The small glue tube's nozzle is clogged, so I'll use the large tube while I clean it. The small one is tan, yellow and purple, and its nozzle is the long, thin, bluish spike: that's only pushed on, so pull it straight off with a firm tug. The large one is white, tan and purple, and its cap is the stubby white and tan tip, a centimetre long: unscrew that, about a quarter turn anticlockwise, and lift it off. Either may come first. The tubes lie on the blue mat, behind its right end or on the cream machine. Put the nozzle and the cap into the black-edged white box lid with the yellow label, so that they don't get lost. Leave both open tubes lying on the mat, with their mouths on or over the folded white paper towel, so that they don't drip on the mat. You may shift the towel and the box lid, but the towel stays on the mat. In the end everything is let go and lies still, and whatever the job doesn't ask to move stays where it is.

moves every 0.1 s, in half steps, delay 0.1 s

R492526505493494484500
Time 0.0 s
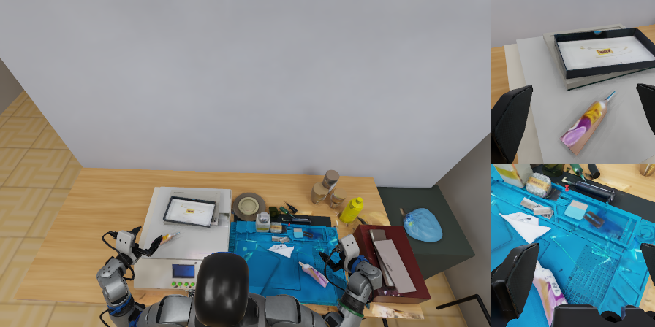C551 R579726336462560570590507543082e570711272 L427704342537526589593491464082e420721280

R485554509488488467500
R476578480473464458491
R472588446461444457491e510464473
R476572424462438475479e514452469
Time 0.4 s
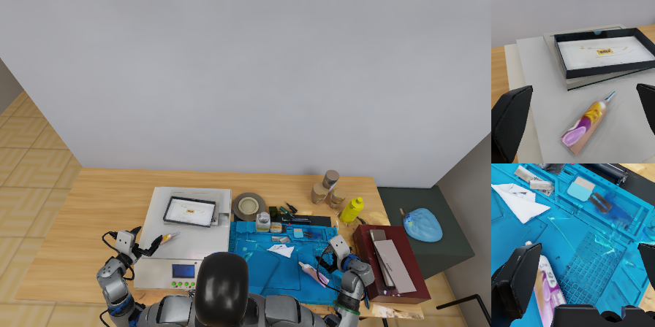C551 R577738331466578553581496558074e570710271 L427704342537526589593491464082e420721280

R476552420470440496483
R480536445483460509491
R488530469490476507500
R493518486496490504500e504486498
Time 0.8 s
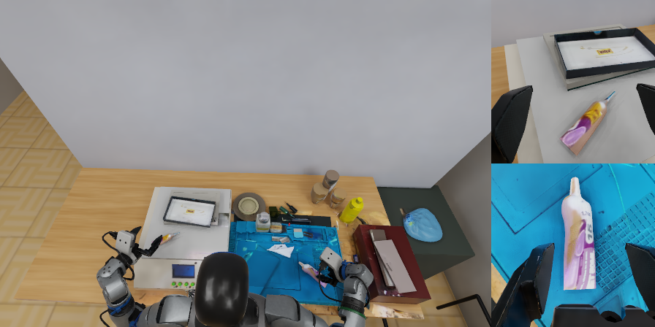C551 R574746321455584530562505578057e571705267 L427704342537526589593491464082e420721280

R498508494e504486496
hold
R496498504
R498498502
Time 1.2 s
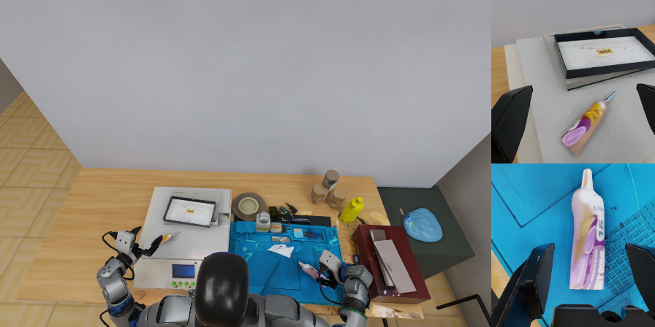C551 R573747319454584528561506579057e571704267 L427704342537526589593491464082e420721280

hold
hold
hold
hold
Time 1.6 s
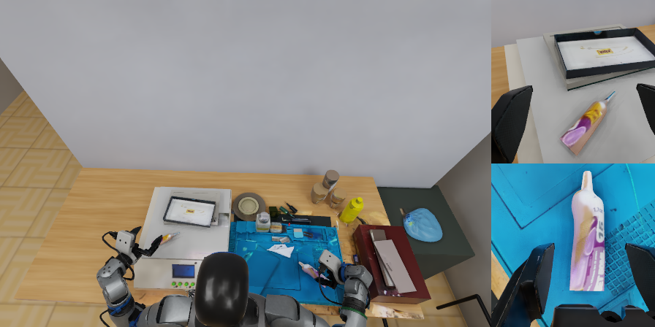C551 R573747320454584529561506579057e571704268 L427704342537526589593491464082e420721280

R495514508498500496500
R487532515494498494500
R479548514492496495500
R479556510490498495500e503502518
R482546505492498497500e503496512
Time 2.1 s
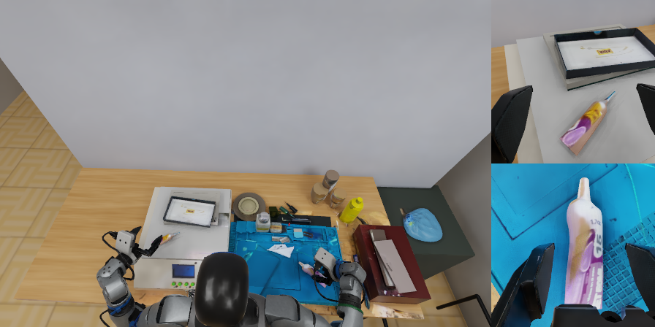C551 R570753323456586527560506579057e571705270 L427704342537526589593491464082e420721280

R486534501
R492518501
R496508500
R500504500500500498460
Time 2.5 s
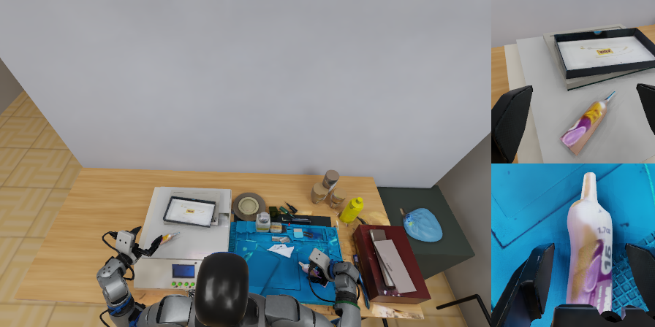C551 R568757323456586524560508580057e572705271 L427704342537526589593491464082e420721280

R500502500500500498460
R500500500500500500460
R500500498500498500468
R500502498500500500468
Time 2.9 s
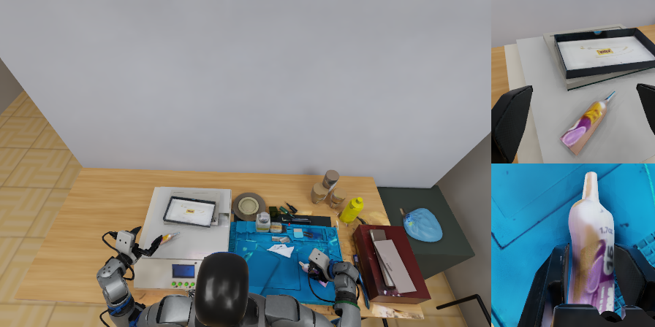C551 R568757323456586525560508579033e572705271 L427704342537526589593491464082e420721280

R500500500500500500468
hold
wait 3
R496484502 L533504506501516510500
R494466504500498500490 L565506509502530522500
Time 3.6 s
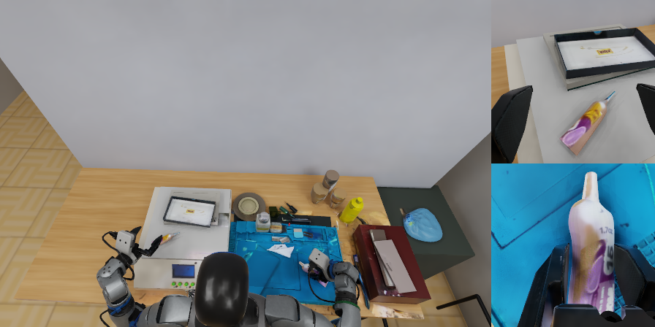C551 R568757323456586525560508579033e572705271 L428704343538527588592492462082e420720280

R477448520500492500490 L611508516509556535500
R464438533502486502490 L638510520515572541500
R447444542506482504490 L654514521521584543500
R437452545509480507490e509474537 L656514521525586540500
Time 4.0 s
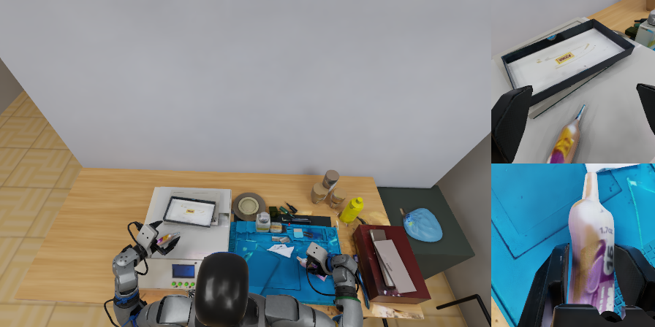C551 R563748328454586523555507583033e573701274 L450706346564532570570514430082e420719286

R429460543511480509490e507480538 L648516517527582536500
R425464542513480511490 L636518518526576532500
R417466542519478517490 L632520518522572530487
R415464544523476516490 L630522517520570529487
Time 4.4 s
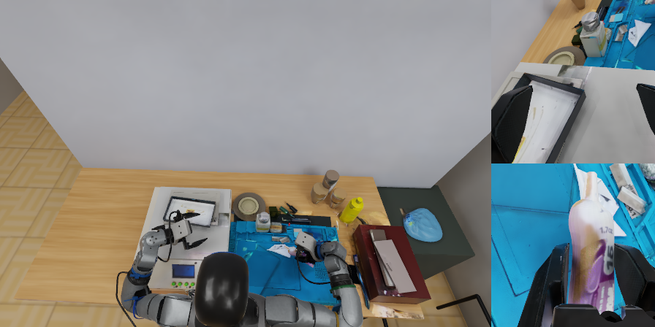C551 R550740337446581524543501590033e574701281 L476707348584537539524539411076e423715299

R401458547534474520490 L634528516514568527472
R392448552542472521490 L640532516512568527478
R393446550544474521490 L617530515506554524472
R403446547542478519490 L591530513503538520481
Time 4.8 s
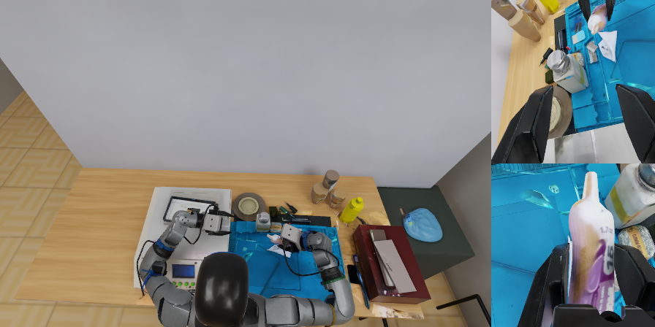C551 R532732347432566532529484594033e572705288 L500710350588547505480547414040e433711316

R432460533529484512490 L553522510501518512491
R454470523521488507490 L531510508502508506500
R479486514512494501490 L512496505
R488492507508498499490 L508486503506502500500e500486506
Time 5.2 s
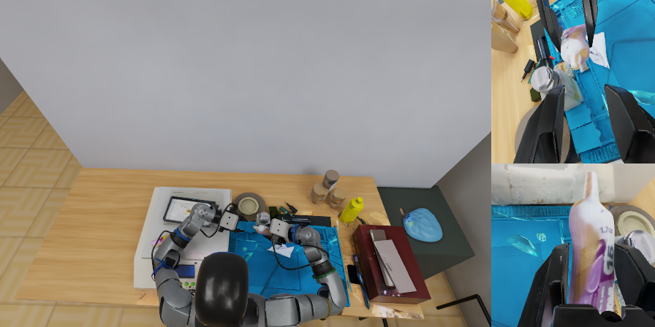C551 R522726352425557535523473594033e569708293 L507715351585553497471543415031e440710322

R496496504 L504484502506502498500e496486504
R496496502 L504484502506502498500
R498496502 L504482502506502496500
R498496502 L504480504506500496500
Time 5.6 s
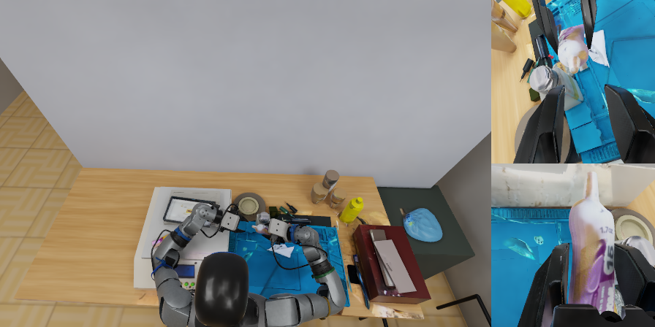C551 R522726352426557535523473593033e569708293 L507715351585553497470544415031e440709322

R498496502 L502484502
L502488502
L502494500
hold
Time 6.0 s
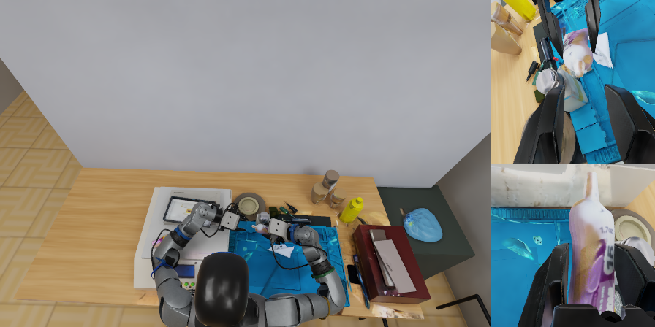C551 R522726352426557536523472593033e569708294 L508714352585552499471546416031e440709322

hold
hold
L510506501490496501500
L520512503482490503500
L528518502480490503500
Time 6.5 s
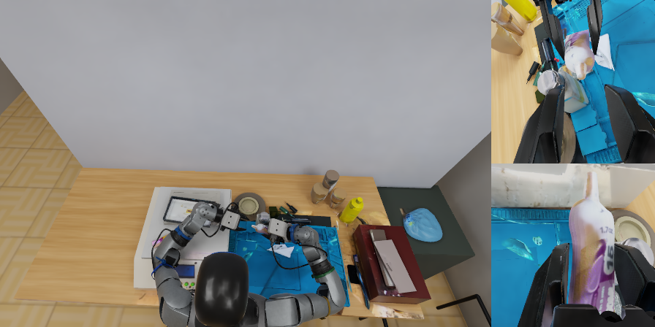C551 R521726352426557536523472593033e569708294 L509713352586552498473543414031e441709323

L528524502484492503500
L522522502490496503500
L516516503
L508510503
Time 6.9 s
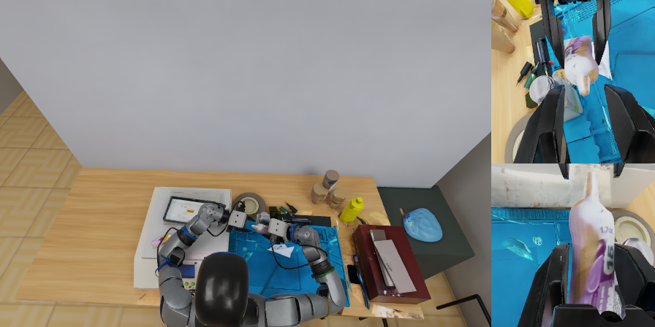C551 R521726352426557536523471593033e569708294 L513716352585552497475536410031e444709324

L504508502
L500506502500500502469
L502504500500500500469
L500504500500500500485
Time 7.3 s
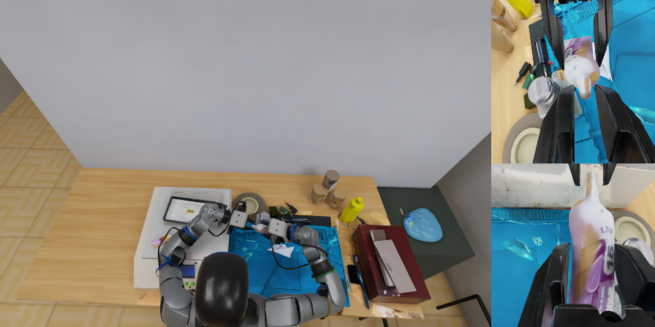C551 R521726352426557536523471593033e569708294 L514717352585552497475536410010e445709324

L502504500500500502491
L502504500500500502491
L500504500500500500491
hold
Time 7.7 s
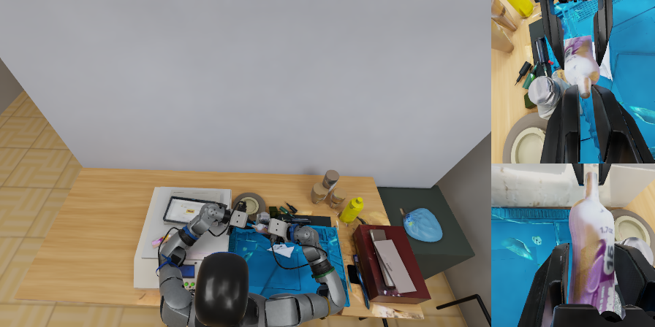C551 R522726353426557536523471593033e569708294 L514717352585552497475536410010e445709324

hold
hold
hold
R500500500516508499490 L500502500476488502491
R500498502532518500490 L500502500454476505491
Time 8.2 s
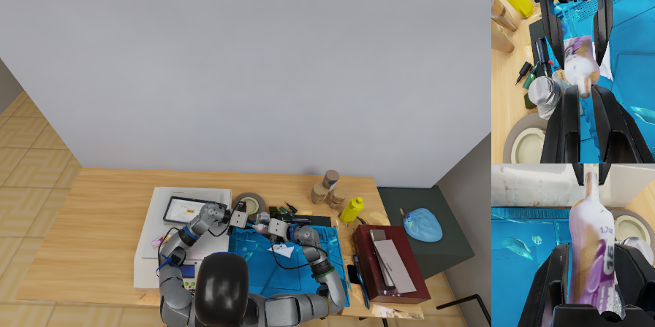C551 R522726352426556538525470592033e569710291 L514717352585553497476534409010e446709325

R500492506560530496490 L498498500420458508491
R501484508576538494490 L496494502400446507491
R503482508582540492490 L496494500392444508491
R503482508579540490490 L496494498396446508491
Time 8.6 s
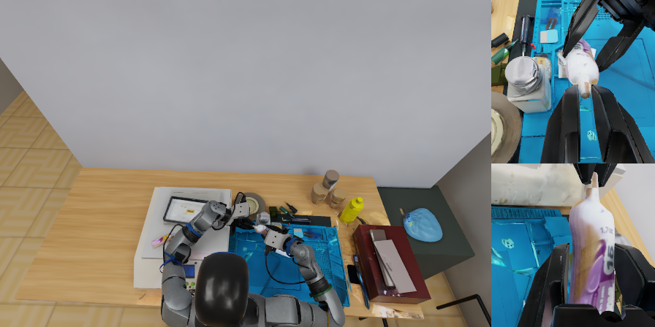C551 R522726354439536571542439567033e567716280 L514717353584554493504481402010e450706327

R500486506562530491490 L486492499420460506491
R498490502544520493490 L478492496442472504491
R500492502524510496490 L470486496470488502491
R502496502512506497490 L464484499486496501491
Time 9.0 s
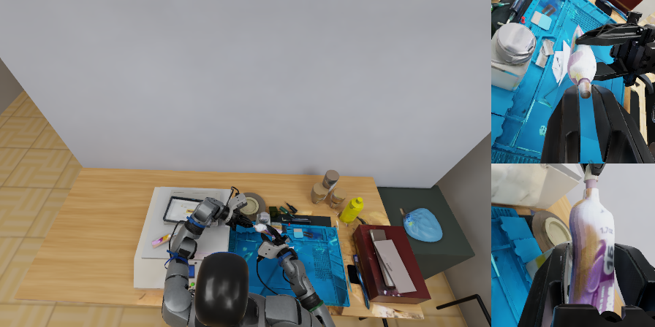C551 R523724355452515586548422540033e563721272 L511716353584553490523447419010e453703328

L476488498
R498504496 L492490497
R498504496 L502492496
R498504496 L502494498
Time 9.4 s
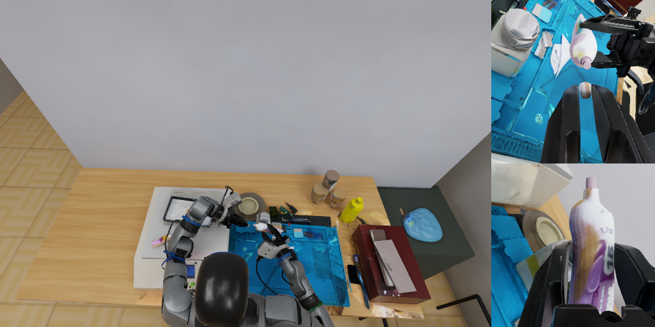C551 R523723356453514587548421538033e562721272 L508715353584553489524445420010e451702328

R498502496 L500494498
L500494498
L500494498
L500496500
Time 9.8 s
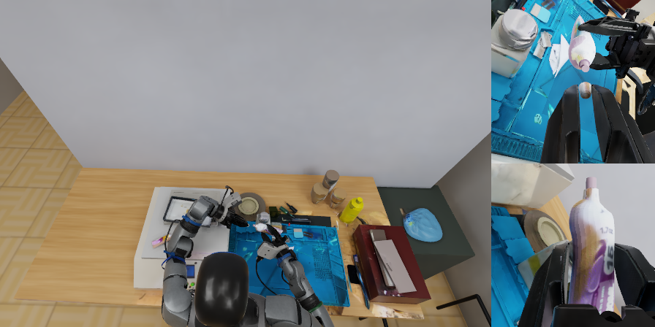C551 R523724355453514587548421538033e562721272 L508714353584553488523445420010e451701328

hold
hold
hold
R519520487476496506490 L479496512510500497491
R540542475455492511490 L459490521522504494491
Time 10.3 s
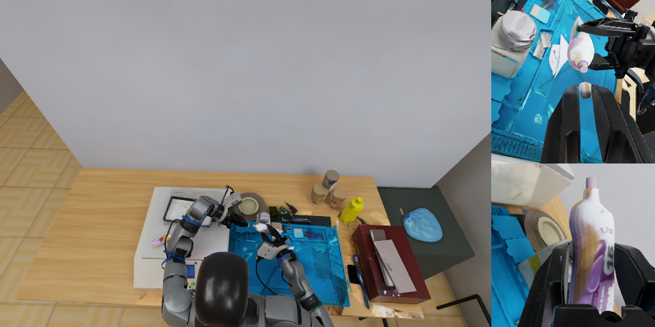C551 R524725354452517586547422541033e564719271 L507714354584553489523447419010e449701327

R565558459431492517490 L421490544549504490491
R579564452419492518490 L398492558571506487491
R583556452415502514490 L380488561585496490491
R583548456417514510490 L378480557590490493491
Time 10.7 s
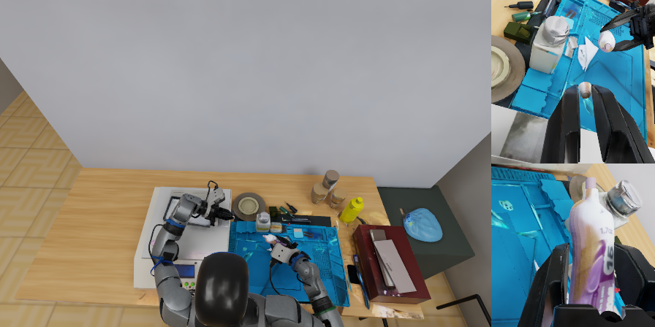C551 R536738345446551567549453574033e568711269 L489713363587548507521476405010e437703321

R581540456416532502490 L369472544585474506491
R581536458414544498490 L364468536581464516491
R572536465421550496490 L379476517564458525491
R560536470431552495490 L394482506550458530491
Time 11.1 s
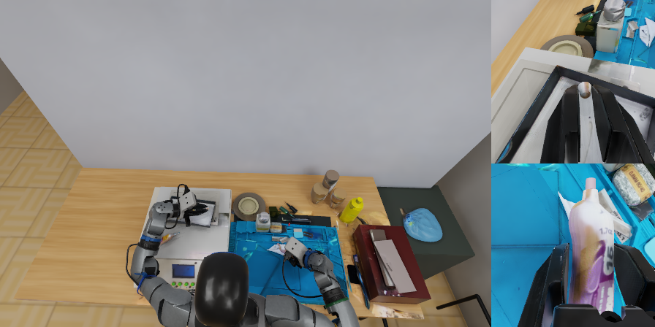C551 R549745337459580544564490576033e573703273 L466712369578544544539521410010e424708309

R540542475454540497490 L432496499530468524491
R527542480472526498490 L460506501517480515491
R515528491488514499490 L482506503508490505491
R510510499496506500490 L486502503504492504491
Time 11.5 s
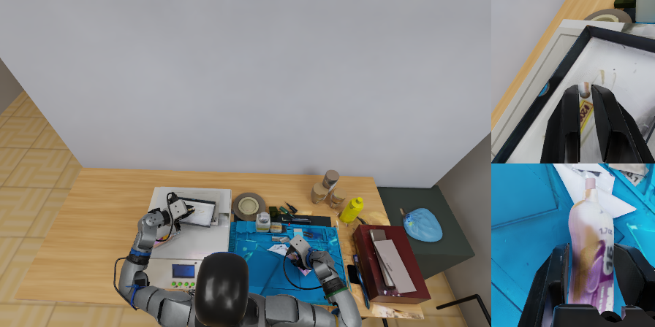C551 R553752333467589532576505565033e574702278 L458713368567546559547536419010e420709301

R508498503 L488500503502494502491
R506496504 L488502503
R506496504 L488504503
R506496506 L488504503
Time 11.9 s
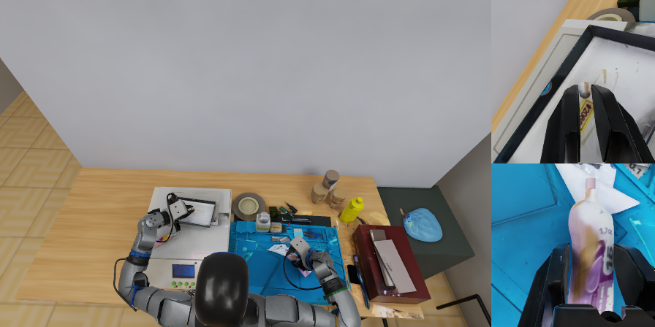C551 R553752333467589532576505564033e573702278 L458712368566545560547537420010e419709301

R504496504 L490504503
R502496504 L494502500
R502496504 L496502500
hold
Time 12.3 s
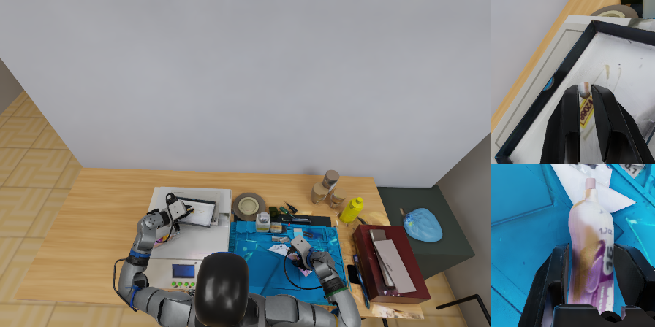C551 R554752333467589533577505564033e573702278 L457713369565545561548537421010e419709301

hold
hold
hold
R500510500 L500510500
R500520500 L500522500
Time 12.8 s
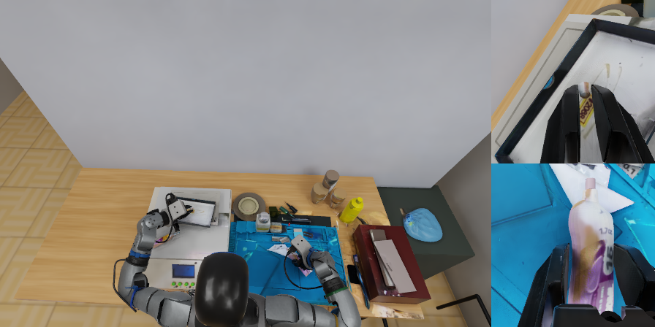C551 R554752333467589533577505564033e573702278 L456714369565546561549537421010e419709300

R498526498 L502524500
R500528498 L502520502
R500518500498500498516 L502510502502502500517
R502510500498500498516 L504506500500502500517
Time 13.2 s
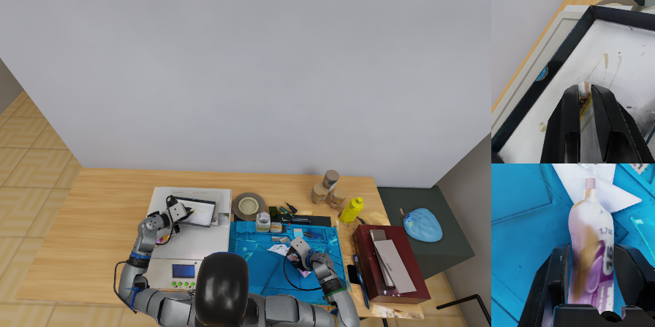C551 R553755334466588533577505564041e573704278 L456717369564546561549537421019e419711299

R502506498498500498513 L504504500500502500512
R502506496 L504504498
R502506496 L504502500
R502504496 L504502500
